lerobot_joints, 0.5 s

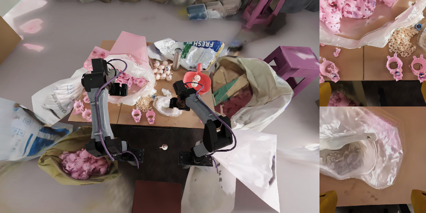R joints 24 88 67 -54 5 27, 299 -100 530, 27 3 -96, -7 -100 -5, 74. L joints 13 77 98 -84 5 12, 271 264 717, 47 2 -88, 1 -100 -1, 93. Camera -156 12 1336, 49 1 -87, 6 -100 2
{"right_j1.pos": 23.7, "right_j2.pos": 87.6, "right_j3.pos": 66.5, "right_j4.pos": -54.0, "right_j5.pos": 4.8, "right_j6.pos": 27.4, "right_grip.pos": 80, "left_j1.pos": 13.4, "left_j2.pos": 76.6, "left_j3.pos": 97.6, "left_j4.pos": -83.7, "left_j5.pos": 5.2, "left_j6.pos": 11.6, "left_grip.pos": 100}

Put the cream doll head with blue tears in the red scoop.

{"right_j1.pos": 39.9, "right_j2.pos": 76.2, "right_j3.pos": 56.5, "right_j4.pos": -55.1, "right_j5.pos": 8.4, "right_j6.pos": 49.2, "right_grip.pos": 87, "left_j1.pos": 13.4, "left_j2.pos": 76.6, "left_j3.pos": 97.6, "left_j4.pos": -83.7, "left_j5.pos": 5.2, "left_j6.pos": 11.6, "left_grip.pos": 100}
